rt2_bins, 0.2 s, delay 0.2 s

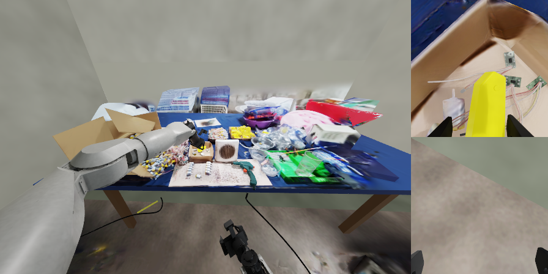R 444 -60 -243, 73 24 -63, 43 -89 15, 89. L 848 104 43, 33 -31 -89, -68 -73 1, 43. Base. Camera 148 61 520, 87 1 -48, 1 -100 0

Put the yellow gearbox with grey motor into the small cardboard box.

0 128 128 128 128 128 128 2 123 133 163 123 124 128 109 128 128 128
